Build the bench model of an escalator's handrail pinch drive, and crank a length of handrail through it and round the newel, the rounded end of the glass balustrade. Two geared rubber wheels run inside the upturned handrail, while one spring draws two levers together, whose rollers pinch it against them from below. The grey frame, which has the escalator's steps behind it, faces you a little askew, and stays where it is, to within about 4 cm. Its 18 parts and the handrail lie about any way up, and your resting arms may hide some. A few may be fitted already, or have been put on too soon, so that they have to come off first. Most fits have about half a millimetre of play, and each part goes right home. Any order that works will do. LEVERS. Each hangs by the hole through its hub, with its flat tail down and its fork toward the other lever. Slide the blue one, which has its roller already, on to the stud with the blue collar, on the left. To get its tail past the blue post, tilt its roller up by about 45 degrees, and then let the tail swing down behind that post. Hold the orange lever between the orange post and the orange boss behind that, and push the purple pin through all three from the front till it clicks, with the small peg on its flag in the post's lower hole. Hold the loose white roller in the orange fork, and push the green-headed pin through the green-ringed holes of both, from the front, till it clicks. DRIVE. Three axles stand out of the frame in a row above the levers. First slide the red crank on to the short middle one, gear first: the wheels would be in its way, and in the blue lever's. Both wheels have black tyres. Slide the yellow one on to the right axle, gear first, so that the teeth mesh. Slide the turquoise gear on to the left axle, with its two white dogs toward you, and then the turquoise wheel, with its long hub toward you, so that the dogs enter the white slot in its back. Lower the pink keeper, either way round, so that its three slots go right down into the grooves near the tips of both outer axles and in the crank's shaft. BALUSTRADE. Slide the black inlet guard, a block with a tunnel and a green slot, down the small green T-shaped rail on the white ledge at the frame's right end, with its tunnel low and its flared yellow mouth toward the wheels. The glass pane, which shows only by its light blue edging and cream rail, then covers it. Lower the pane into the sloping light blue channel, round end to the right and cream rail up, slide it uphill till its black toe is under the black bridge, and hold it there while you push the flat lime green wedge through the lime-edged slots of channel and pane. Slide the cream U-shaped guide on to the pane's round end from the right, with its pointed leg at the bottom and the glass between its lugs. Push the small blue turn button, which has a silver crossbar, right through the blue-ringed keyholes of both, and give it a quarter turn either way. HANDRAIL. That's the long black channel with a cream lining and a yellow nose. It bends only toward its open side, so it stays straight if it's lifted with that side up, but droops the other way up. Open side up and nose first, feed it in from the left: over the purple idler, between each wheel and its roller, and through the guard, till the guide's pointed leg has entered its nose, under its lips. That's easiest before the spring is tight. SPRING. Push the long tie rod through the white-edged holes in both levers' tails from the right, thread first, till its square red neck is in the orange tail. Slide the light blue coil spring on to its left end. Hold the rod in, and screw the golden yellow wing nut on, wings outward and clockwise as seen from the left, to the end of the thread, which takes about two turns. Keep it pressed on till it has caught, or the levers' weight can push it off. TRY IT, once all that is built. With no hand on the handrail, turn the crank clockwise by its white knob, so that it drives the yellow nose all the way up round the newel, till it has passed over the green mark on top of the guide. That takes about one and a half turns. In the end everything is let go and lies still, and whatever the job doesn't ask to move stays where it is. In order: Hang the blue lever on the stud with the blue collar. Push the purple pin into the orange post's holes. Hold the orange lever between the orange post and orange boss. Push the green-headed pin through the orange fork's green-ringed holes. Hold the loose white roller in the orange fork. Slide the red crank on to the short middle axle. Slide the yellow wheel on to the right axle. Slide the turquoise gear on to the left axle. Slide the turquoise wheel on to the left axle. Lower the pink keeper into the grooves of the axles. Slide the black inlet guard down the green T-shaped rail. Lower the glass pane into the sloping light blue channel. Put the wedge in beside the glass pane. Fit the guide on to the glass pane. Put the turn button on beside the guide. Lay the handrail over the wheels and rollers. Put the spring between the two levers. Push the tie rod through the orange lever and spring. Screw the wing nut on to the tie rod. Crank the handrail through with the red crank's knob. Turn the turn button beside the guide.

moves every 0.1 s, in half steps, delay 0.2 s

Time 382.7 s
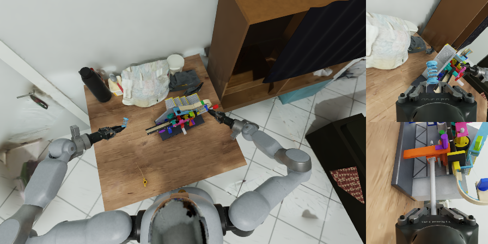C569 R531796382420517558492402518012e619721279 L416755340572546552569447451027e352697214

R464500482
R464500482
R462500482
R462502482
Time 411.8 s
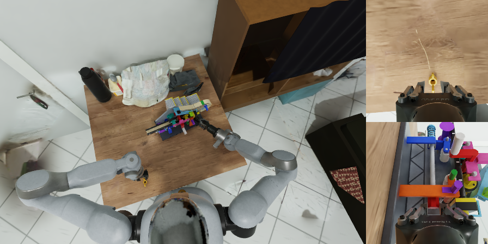C569 R508796373419497559501400497024e612734281 L437806275502599487598501521035e357694256

R496498498
R496498498
R496498498
R496498498
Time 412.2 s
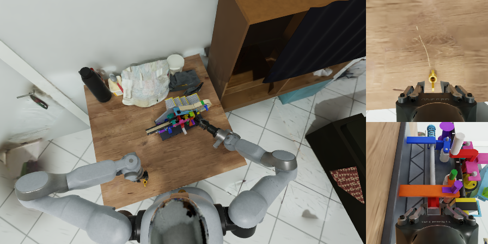C569 R508796373419497559501400497024e612734281 L437806273503599486597500522035e357694255

R496498498
R496500498
R496498498
R496498498
R496498498
R496498498
R496498498
R496498498
R496498498 L500518498
R496500498 L502532496
R496498498 L501534494
R496498498 L500520496
R496498498 L500518498e498518498
R496498498 L500518498e498520496
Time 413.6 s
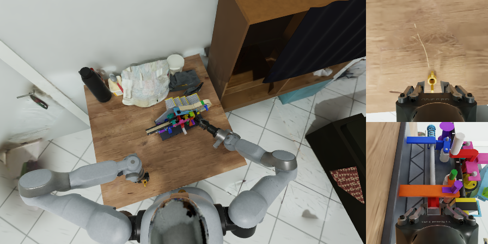C569 R508796373419497559501400497024e612734281 L438811272503599486597500523035e358696257

R496500498 L500516500
R496498498 L500512502
R496498498 L500512502
R496498498 L500508500
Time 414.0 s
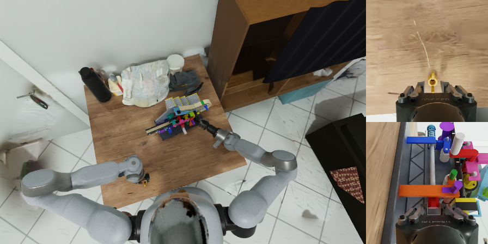C569 R508796373419497559501400497024e612734281 L438814272503599486597500523035e358698257

R496498498 L500510498
R496498498 L500512500e498514496
R496498498 L498510500e499516494
R496498498 L500504502500500500464
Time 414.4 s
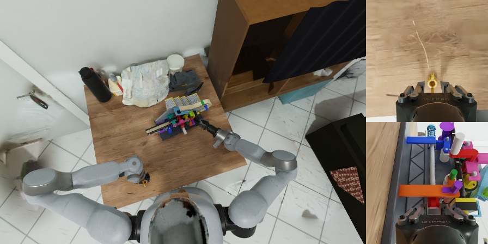C569 R508796373419497559501400497024e612734281 L438816272503599486597500523035e358699258

R496498498 L500500504500500500464
R496498498 L500500502500500500476
R496498498 L500500502500500500480
R496498498 L500500502502502500480
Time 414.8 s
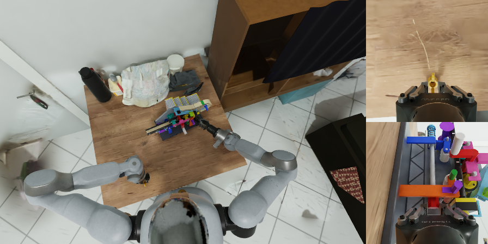C569 R508796373419497559501400497024e612734281 L438817271503599486597500523021e358701257

R496498498 L500500502500502500480
R496498498
R496498498
R496498498
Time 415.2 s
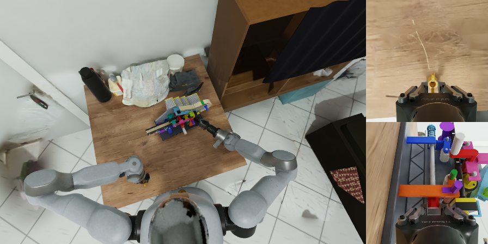C569 R508796373419497559501400497024e612734281 L438817271503599486598500522021e358701257

R496498498
R496498498
R496498498
R496498498
R496500498
R496500498
R496498498
R496498498
R496500498
R496500498
R496498498 L500484500
R496498498 L500470500
R496500498 L511466527505500494490
R496500498 L519470552509500489490
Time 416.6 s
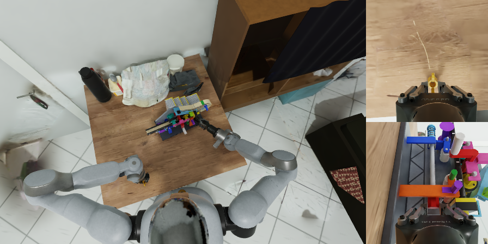C569 R508796373419497559501400497024e612734281 L437815272503599486598500522021e358700256

R496498498 L517474562511498489490e494504483
R496498498 L515484564516500484490e486510460
R496500498 L517494568521500476490
R496500498 L507498545514498481490
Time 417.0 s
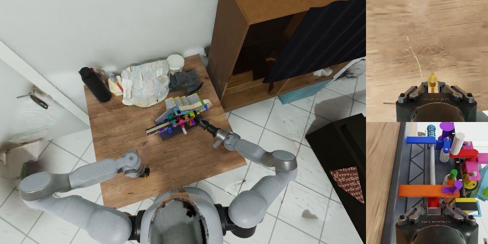C569 R508796373419497559501400497024e612734281 L442809284512599494597489520021e356700252

R496498498 L505498545514500481490
R496498498 L512498560521502474490
R496500498 L505498569523502472490
R496500498 L505498565523502470490
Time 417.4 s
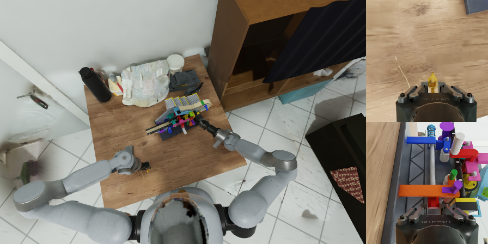C569 R508796373419497559501400497024e612734281 L444809296529595508594470516021e354700243

R496498498 L503498565523502470490
R496498498 L501502562521502470490
R496500498 L499502562521504472490
R496500498 L498502560521504472490
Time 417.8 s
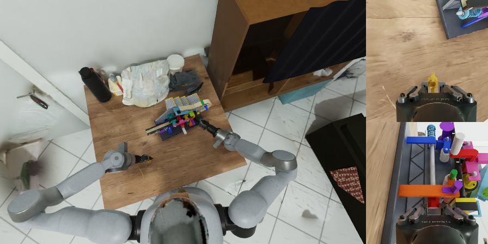C569 R508796373419497559501400497024e612734281 L447807310550584523585448506021e352701237

R496498498 L498500560521504470490
R496498498 L496502558521504470490
R496500498 L492504557521506472490
R496500498 L492502555519506472490e509532533
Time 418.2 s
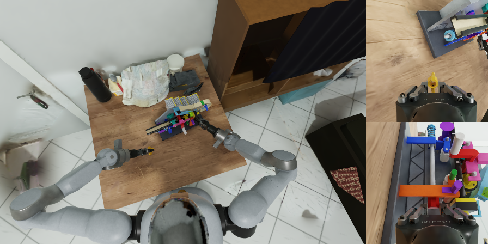C569 R508796373419497559501400497024e612734281 L449805321566568531573432493021e353702238

R496498498 L492502555519506472490e512540537
R496498498 L492498555521508472490
R496500498 L490496551521508472490
R496500498 L489496549521508472490
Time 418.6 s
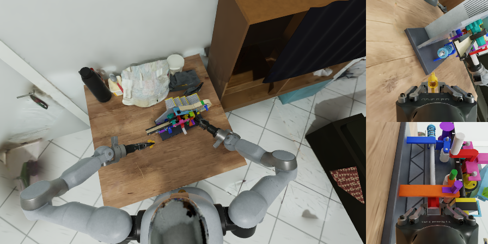C569 R508796373419497559501400497024e612734281 L450804331581546535555420478021e355708245

R496498498 L487504531512504485490
R496498498 L487504527511504487490
R496500498 L495490524514508481490
R496500498 L495498524512508483490
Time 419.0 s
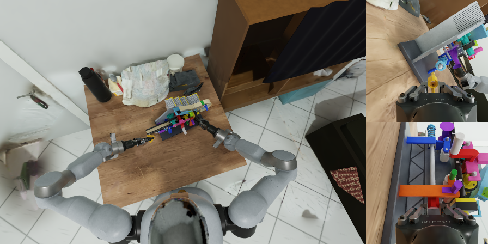C569 R508796373419497559501400497024e612734281 L449802339590527535539415465021e359715255

R496498498 L498486518512506483490
R496498498 L507472511514508479490
R496500498 L507480507509504487490
R496500498 L499498506e502512496
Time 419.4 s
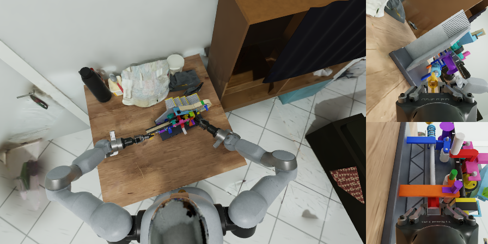C569 R508796373419497559501400497024e612734281 L450798342595511531525414455021e363722261

R496498498 L496500502e497506490
R496498498
R496500498
R496500498
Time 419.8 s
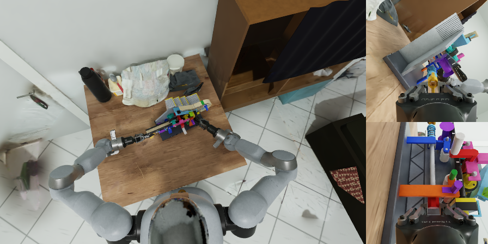C569 R508796373419497559501400497024e612734281 L451797343595507530521415452021e364724262

R496498498
R496498498
R496498498
R496500498
R496500498
R496498498
R496498498
R496500498 L502502500500502502490
R496500498 L506504501
R496498498 L512500505
R496498498 L515500506
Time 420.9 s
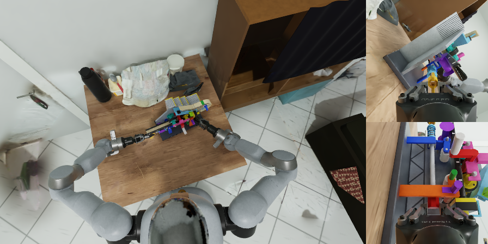C569 R508796373419497559501400497024e612734281 L451797343595508530522415452021e364724262

R496498498 L517498508
R496500498 L517498508
R496500498 L512496505
R496498498 L510496505
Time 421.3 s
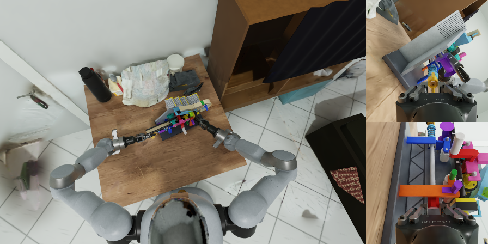C569 R508796373419497559501400497024e612734281 L453798343595508529522415452021e365725263

R496498498 L509496507
R496500498 L511496507
R496500498 L511496507
R496498498 L513498507
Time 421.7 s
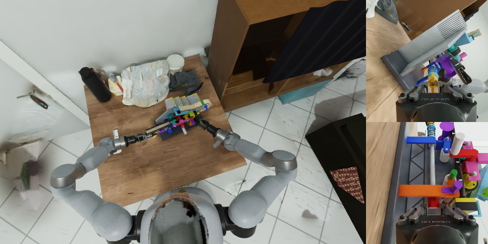C569 R508796373419497559501400497024e612734281 L455798344595508529522415452021e365725264

R496498498 L511498507
R496498498 L512496505
R496498496 L510496503
R496498496 L510496503
R496498496 L510496503
R496498496 L510496503
R496498496 L510496503
R496498496 L510496503
R496498496 L510496503
R496498496 L510496503
R496498496 L510496503
R496498496 L510496503
R496498496 L510496503
R496498496 L510496503
R496498496 L506496503
R496498496 L502498500
R496498496 L498498500
R496498496 L496500498
R496498498 L498498500500498502490
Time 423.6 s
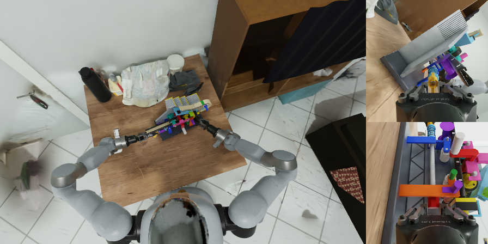C569 R508796373419497559501400497024e612734281 L456798345595508529522415452021e366725264

R496500498 L500496500
R496500498 L504494502
R496498498 L508496505
R496498498 L512498505
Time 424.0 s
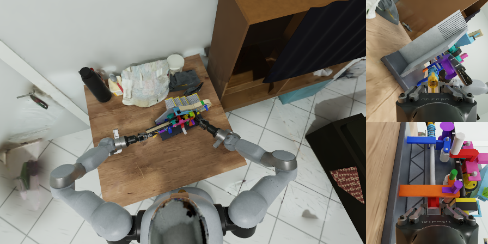C569 R508796373419497559501400497024e612734281 L455797345595509530523415453021e365725263

R496498498 L513498507
R496498498 L512500505
R496498498 L506498503
R496498498
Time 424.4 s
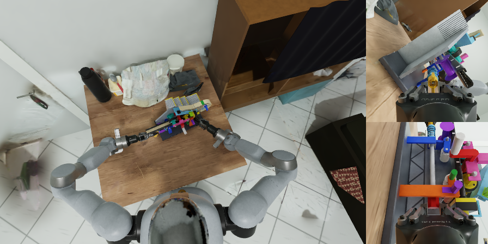C569 R508796373419497559501400497024e612734281 L457797345595509530523415453021e366725264

R496500498
R496498498
R496498498
R496498498
R496498498
R496498498
R496500498
R496500498
R498498498
R496498498
R496498498
R496498498 L504500502
R496498498 L506500503502500498490
R496498498 L508500503
R496498498 L508500503
R498498498 L508500503
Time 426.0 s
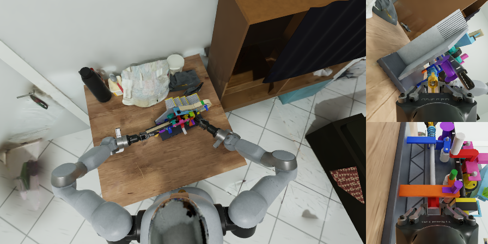C569 R508796373419497559501400497024e612734281 L458797346595508530523415452021e366725265

R498498498 L510500503500502498490
R496500498 L506502503517502506490
R496500498 L504502502535500516490
R496498498 L504500502538500518490
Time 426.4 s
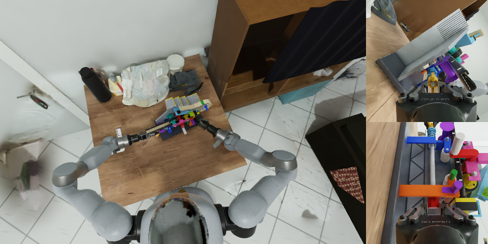C569 R508796373419497559501400497024e612734281 L459797346595508530523417450021e367726265

R496498498 L504498502538500518490
R496498498 L504498502538500516490
R496498498 L504498502538500516490e490504481
R496498498 L504498502538500518490e490504479
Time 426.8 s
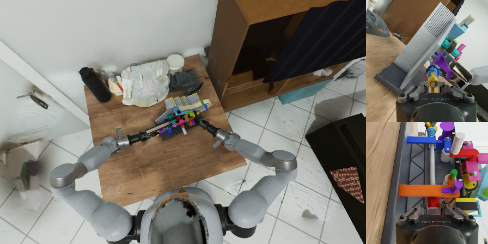C569 R508796373419497559501400497024e612734281 L459798347594511532532437429021e365724263

R496498498 L504498502540498516490
R496498498 L504498502540498516490
R496498498 L504498502538500516490
R496498498 L504498500537500516490
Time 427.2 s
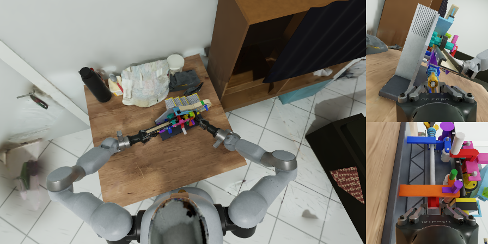C569 R508796373419497559501400497024e612734281 L459798347592514536539466414021e363724260

R496498498 L504498500538500518490
R496498498 L506498501538500518490e494512477
R496498498 L506498501538500516490e495518473
R496498498 L504496500539500514490
